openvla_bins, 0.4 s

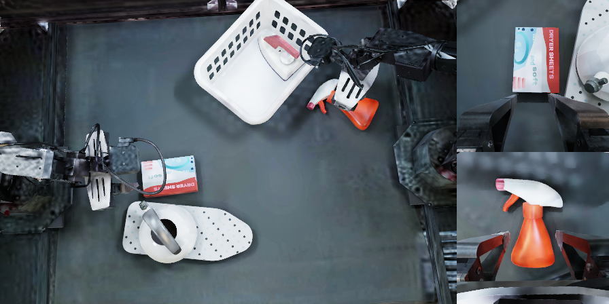R 267 -132 919, 0 24 97, 50 -84 21, 58. L -204 47 866, 49 13 86, 15 96 -22, 39. Camera 927, -1 -24 -97

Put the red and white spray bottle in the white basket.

128 128 127 128 128 128 241 123 133 132 125 129 122 157
